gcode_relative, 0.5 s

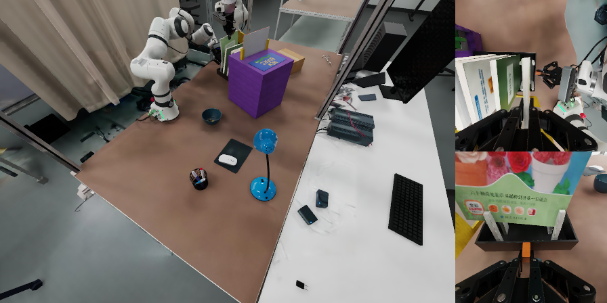R 78 148 102, 66 -26 -71, -37 -93 0, 15. L 154 106 361, -10 20 -97, -93 34 17, 12. Camera 856 -1144 861, -29 51 -81, 87 49 -1

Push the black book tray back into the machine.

T1 G91 G1 X0.0 Y0.0 Z0.0 A0.0 B0.0 C0.0 S0.0
T2 G91 G1 X-3.8 Y-4.9 Z-14.9 A-1.7 B0.3 C0.3 S0.1
